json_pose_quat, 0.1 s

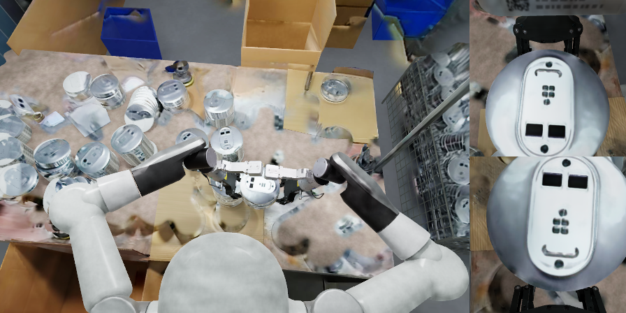R 387 -177 204, 4 45 -89, 99 -12 -1, 50. L 407 -27 206, -5 -45 -89, -99 11 0, 52. Camera 70 -24 1214, 41 1 -91, 0 -100 -1
{"right": {"position": [0.387, -0.177, 0.204], "rotation": [0.157, -0.730, -0.643, -0.168], "gripper": 0.050}, "left": {"position": [0.407, -0.027, 0.206], "rotation": [0.174, 0.648, -0.725, 0.155], "gripper": 0.052}}

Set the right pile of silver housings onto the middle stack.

{"right": {"position": [0.401, -0.140, 0.211], "rotation": [0.162, -0.723, -0.649, -0.175]}, "left": {"position": [0.417, -0.008, 0.213], "rotation": [0.183, 0.637, -0.732, 0.159], "gripper": 0.050}}
